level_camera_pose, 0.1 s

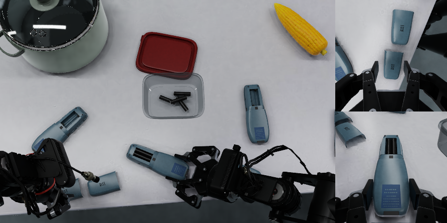R 12 859 136, -76 57 31, 38 0 92, 53. L -234 822 90, 17 98 6, 40 -1 -92, 51. Camera 877, -1 95 31, 100 1 0
R503715284424557531538500592053 L442705272517598506540499408051

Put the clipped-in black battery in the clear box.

R503715284425558532539500592013 L448705276516599506547498412052
